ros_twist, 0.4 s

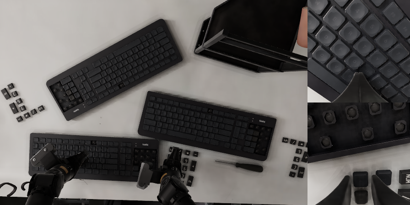R 173 -31 16, -2 -2 -100, 98 -18 -2, 25. L 175 287 26, -9 0 -100, 67 -74 -6, 0. Camera 470 14 872, -10 2 -99, 3 -100 -2

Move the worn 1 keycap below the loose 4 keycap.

right_twist: {linear: {x: -0.005, y: 0.080, z: 0.064}, angular: {x: 0.02, y: 0.00, z: 0.09}}
right_gripper: {position: 0.031}
left_twist: {linear: {x: 0.002, y: 0.000, z: 0.000}, angular: {x: 0.00, y: 0.00, z: 0.00}}
left_gripper: {position: 0.000}
